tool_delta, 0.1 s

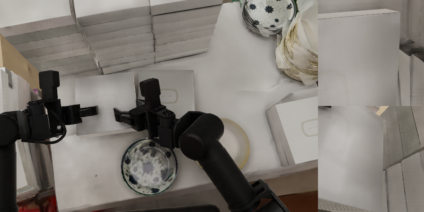R -103 887 250, -62 63 47, 78 42 47, 76. L -231 890 240, 35 86 36, 93 -37 -1, 71. Camera 987, 0 96 28, 100 0 0

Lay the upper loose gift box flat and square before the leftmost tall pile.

R500447523506500497496 L494471481498502498497
